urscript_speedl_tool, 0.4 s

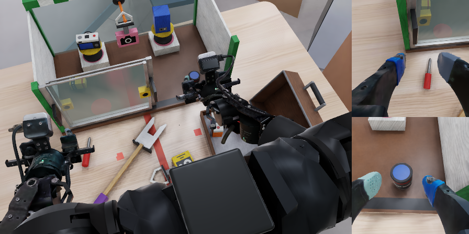R 60 709 511, -27 51 82, 95 0 31, 54. L -256 630 301, -18 53 83, 98 2 20, 37. Camera 787, 0 88 48, 100 0 0

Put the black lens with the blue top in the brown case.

speedl(in_tool([0.000, 0.000, 0.000, 0.00, 0.00, 0.00]), a=5) # right
rq_move(106) # right
speedl(in_tool([0.026, -0.005, 0.024, 0.08, 0.06, -0.08]), a=5) # left
rq_move(150) # left
